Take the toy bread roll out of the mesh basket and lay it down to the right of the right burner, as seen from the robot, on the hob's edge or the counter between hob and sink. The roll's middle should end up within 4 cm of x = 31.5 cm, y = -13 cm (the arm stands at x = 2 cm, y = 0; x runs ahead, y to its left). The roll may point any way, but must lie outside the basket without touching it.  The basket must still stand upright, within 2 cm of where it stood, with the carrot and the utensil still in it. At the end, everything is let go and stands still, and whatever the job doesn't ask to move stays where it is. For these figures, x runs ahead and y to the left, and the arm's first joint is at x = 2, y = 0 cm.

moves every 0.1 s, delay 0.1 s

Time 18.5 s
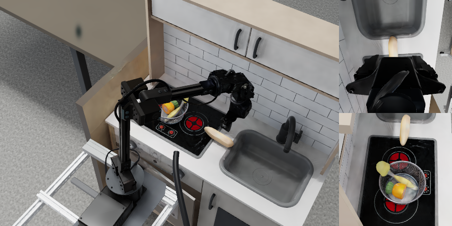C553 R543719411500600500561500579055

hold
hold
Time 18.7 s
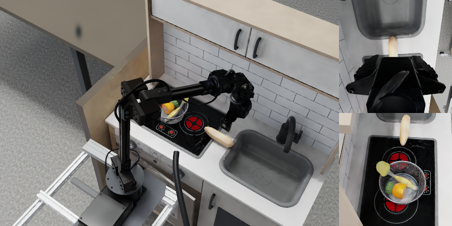C553 R543719411500600500561500579055

hold
hold
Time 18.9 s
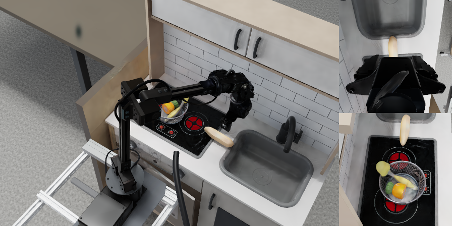C553 R543719411500600500561500579055

hold
hold
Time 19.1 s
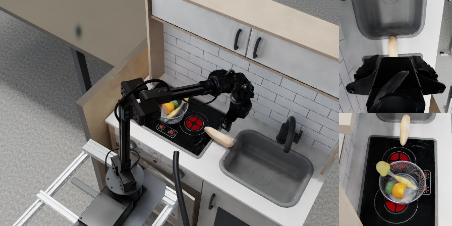C553 R543719411500600500561500579055

hold
hold
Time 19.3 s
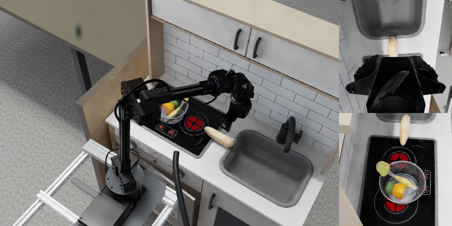C553 R543719411500600500561500579055

done
